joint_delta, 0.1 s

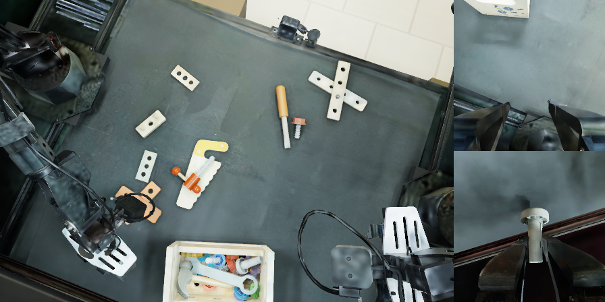R joints -42 14 25 -35 32 -90, 344 -179 60, 48 8 -87, 19 96 19, 12. L joints 33 -24 28 -1 80 11, 132 266 209, 3 -8 -100, -93 -38 1, 47. Camera 153 18 779, -17 -7 -98, -35 94 0

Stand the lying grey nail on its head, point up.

R539517491359531562488 L500500500500500500501
